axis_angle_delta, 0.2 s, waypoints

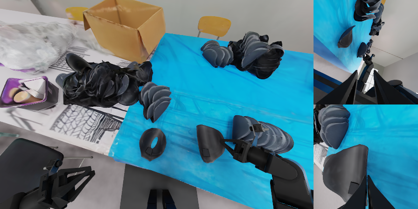R 299 -253 114, 55 50 -67, 4 -82 -57, 2. L 195 234 182, 52 -82 -23, 39 -1 92, 29. Base. Camera 216 25 569, 50 0 -87, 0 -100 0

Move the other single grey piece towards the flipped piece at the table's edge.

right position: 0.0 1.7 0.0; rotation: -0.07 0.02 1.00 5.8; gripper: 0.0
left position: 0.8 0.1 -0.5; rotation: -0.81 -0.57 -0.13 0.2; gripper: 3.0
base: 0.0 0.0 0.0
